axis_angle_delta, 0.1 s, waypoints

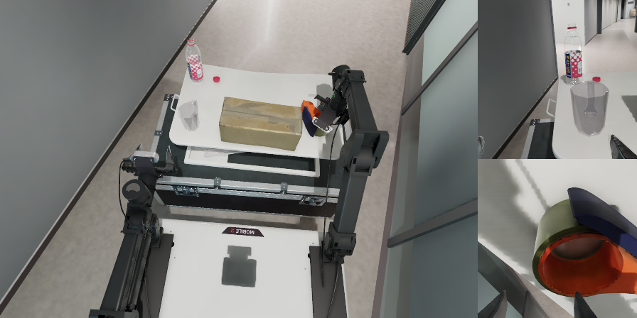R 479 -312 103, 14 -10 -98, 61 79 1, 43. L 249 309 168, 100 3 3, 3 -100 -7, 88. Camera -187 5 935, 48 3 -88, 8 -100 1

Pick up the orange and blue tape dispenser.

right position: -0.4 0.0 0.0; rotation: -0.46 0.84 0.30 1.1; gripper: 4.3
